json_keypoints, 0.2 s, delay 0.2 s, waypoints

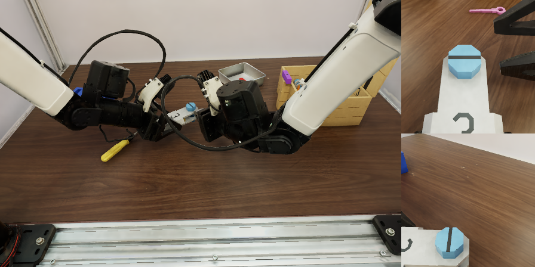R 293 8 78, 82 48 -30, 52 -85 8, 37. L 288 93 55, 42 -74 -52, -86 -50 2, 55. Camera -215 10 454, 75 1 -66, -1 -100 -3
{"right": {"points": [194.1, -49.6, 114.9, 278.2, 31.9, 76.2, 307.9, -16.4, 80.6]}, "left": {"points": [237.8, 182.0, 118.4, 255.8, 74.2, 56.0, 320.8, 112.1, 54.8]}}

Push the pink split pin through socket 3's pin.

{"right": {"points": [216.2, -207.3, 141.3, 276.9, -128.3, 68.5, 311.1, -174.6, 69.5]}, "left": {"points": [237.5, 182.0, 118.6, 273.7, 84.3, 56.5, 303.0, 101.5, 56.0]}}
